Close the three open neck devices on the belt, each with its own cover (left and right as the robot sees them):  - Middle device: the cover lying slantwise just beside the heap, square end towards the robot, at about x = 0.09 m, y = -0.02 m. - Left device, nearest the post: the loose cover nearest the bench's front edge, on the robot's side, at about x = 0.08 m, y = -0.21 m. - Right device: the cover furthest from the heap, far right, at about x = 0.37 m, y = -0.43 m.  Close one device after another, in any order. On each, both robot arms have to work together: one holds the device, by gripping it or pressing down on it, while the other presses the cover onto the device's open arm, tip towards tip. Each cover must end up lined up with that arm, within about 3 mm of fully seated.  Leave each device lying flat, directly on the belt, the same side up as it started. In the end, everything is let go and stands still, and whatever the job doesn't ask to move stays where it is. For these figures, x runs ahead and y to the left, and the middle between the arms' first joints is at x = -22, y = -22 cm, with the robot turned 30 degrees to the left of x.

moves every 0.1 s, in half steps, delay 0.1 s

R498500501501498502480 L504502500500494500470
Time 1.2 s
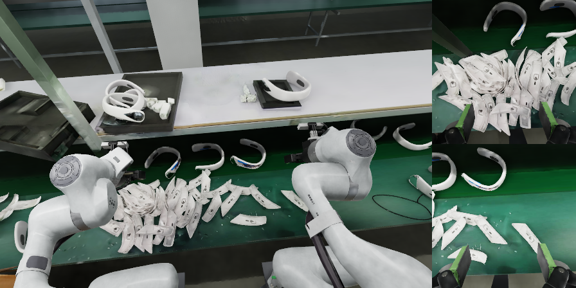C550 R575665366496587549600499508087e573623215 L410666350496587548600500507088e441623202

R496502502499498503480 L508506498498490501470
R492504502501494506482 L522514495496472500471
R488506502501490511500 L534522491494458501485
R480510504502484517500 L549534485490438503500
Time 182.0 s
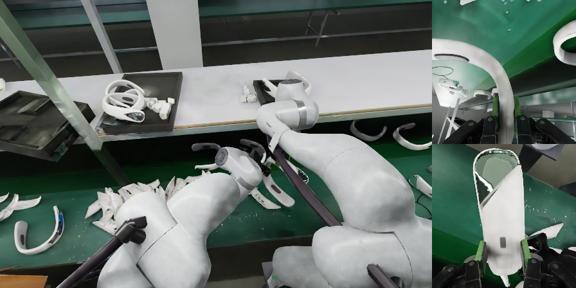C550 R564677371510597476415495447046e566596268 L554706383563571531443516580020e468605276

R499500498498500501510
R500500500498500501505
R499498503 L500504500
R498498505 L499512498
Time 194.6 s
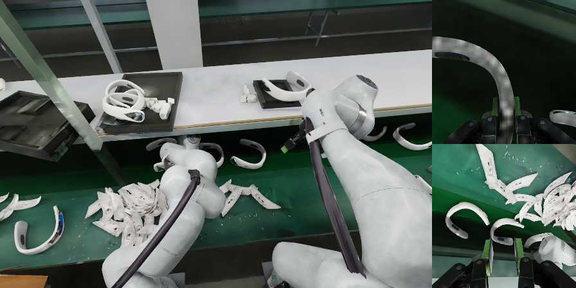C550 R564658374464593509423476441032e564600250 L429745454459577548580505560020e476646323

R498508496514502504500 L448572521497452506490
R499506498514502504500 L447574519497452506490
R499506498514504504500 L445574520497452506490
R498506496514504504500 L447576519497456506490
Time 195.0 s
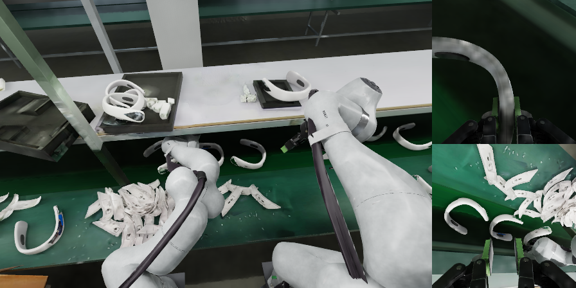C550 R563657375461591513424476440032e564601248 L421749458449579534558502581020e475657328

R496508497514504504500 L449578518496458505490e459606547
R497508495513504502500 L457580514495466507490
R497508495511504503500 L464580508495472507490
R497508495510502502500 L476576502493482508490
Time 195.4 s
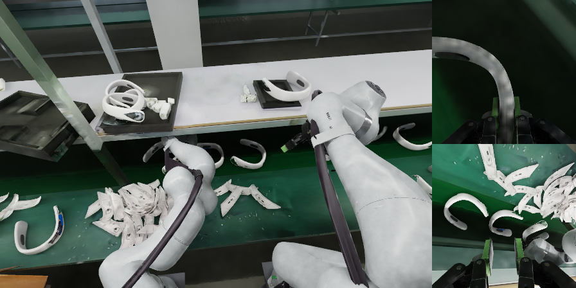C550 R563657375459590516424476440032e564601247 L415752461446580525541499591020e470664333

R498510496507502501500 L484572495492490511490
R498510496506502499500 L490570490492494511490
R496510497506504499500 L492570486492496511490
R495508496 L493570483492498511490
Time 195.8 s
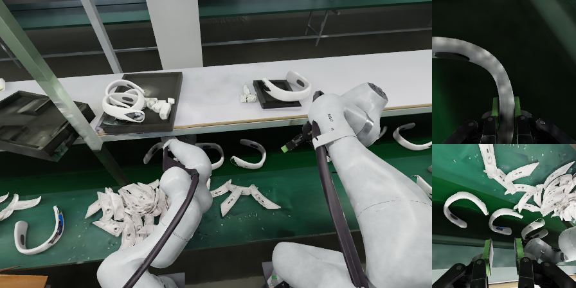C550 R563657375458589518424476439032e564602246 L413754463445581522534498594020e466669336

R497504495 L492570481490500512490
R498502496 L492568481490500510490
R499498498 L492568481490500510490
L492566481491500509490
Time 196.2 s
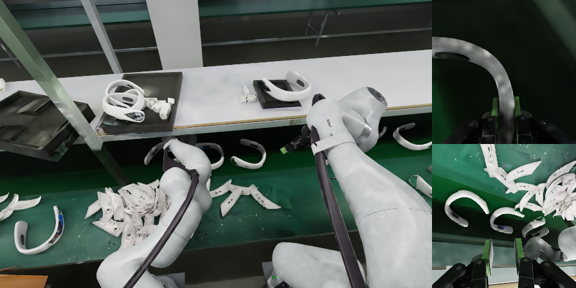C550 R563658374459589520424478439032e564603243 L413756463444580521533498594020e465670336

L494566480491502509490
R500500504 L495568478491502509490
R500500504 L495568478491502509490
R500500504 L496566480491502509490e499536503
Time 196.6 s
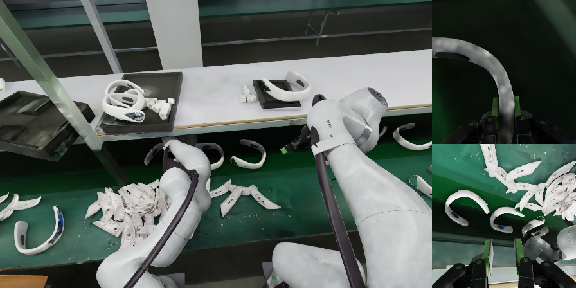C550 R563658374459589520424478439032e564603242 L413757463444580521533498594020e465671336

R500500504 L496564480491502509490e499536503
R500500504 L497560481491502509490
R500500504 L492556481490504512490
R500500504 L491554480490504512490
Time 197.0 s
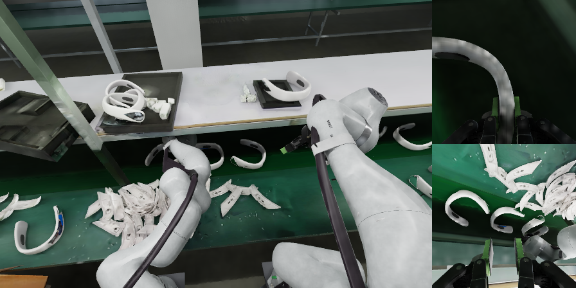C550 R563658374459589520423478440032e564603242 L413759463445581520532498595020e465672337

R500500504 L492550481492502511490
R500500504 L493538488495502507490
R500500504 L497520495497502506490
R502500504
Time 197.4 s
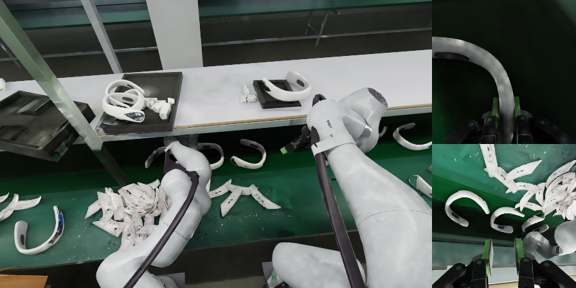C550 R563658374459589520423478440032e564603243 L413765461442579518534503594020e465675337

R502498504
hold
hold
hold
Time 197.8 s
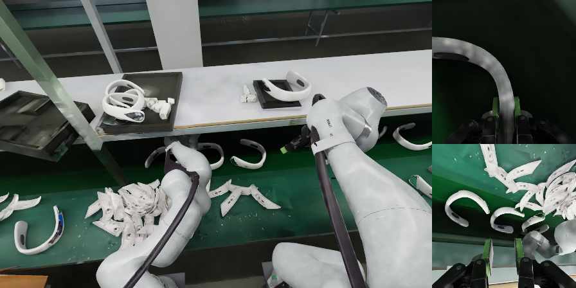C550 R563658374459589520423478440032e564603243 L413766461441579518534504594020e465676337

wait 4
L497502499
L499506498
L499506498500498500528
L499506498500498500528
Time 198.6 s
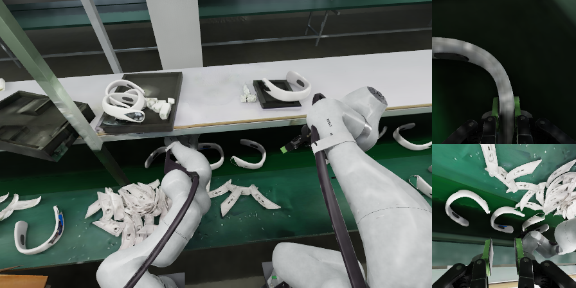C550 R563658375459589520423478440032e564603243 L413765461441578518534504594020e465676337

L499506498499500498528
L501506497501500497521
L504504500501500497509
L504502500
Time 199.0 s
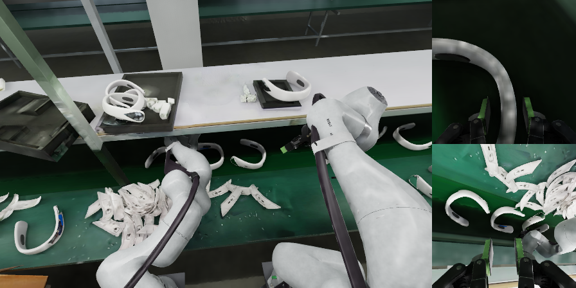C550 R563658375459589520423478440032e564603243 L412766461440578518534504594048e465677337

L504502500
L504502500
L504502500
L504502500
L504502500
L504502500
L506494499
L508486498500500500500
L515474494503500505500
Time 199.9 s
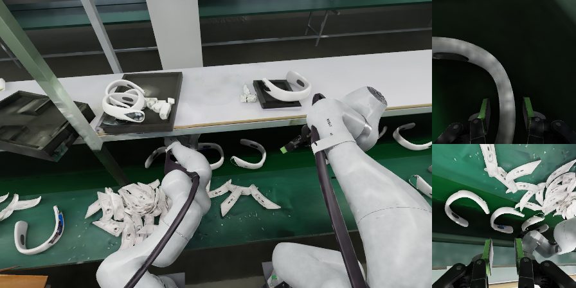C550 R563658374459589520423478440032e564603243 L412766461440578519534503594048e465677337

L522464490503500510500
L530448484505500518500
L532438476507500526500
L531432470508500532500
